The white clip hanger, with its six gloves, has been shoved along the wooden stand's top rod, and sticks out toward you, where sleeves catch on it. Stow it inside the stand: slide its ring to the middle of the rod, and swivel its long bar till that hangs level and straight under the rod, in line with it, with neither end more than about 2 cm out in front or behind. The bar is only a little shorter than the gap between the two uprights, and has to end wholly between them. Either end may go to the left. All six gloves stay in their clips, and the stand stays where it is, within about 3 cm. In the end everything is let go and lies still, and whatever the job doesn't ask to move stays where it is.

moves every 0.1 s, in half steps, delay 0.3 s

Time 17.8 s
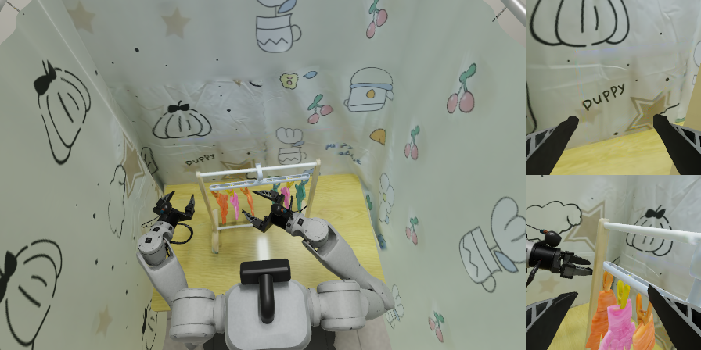C557 R479743382415510552551490585081e585781304 L415765403520525595598500479083e434794285

done
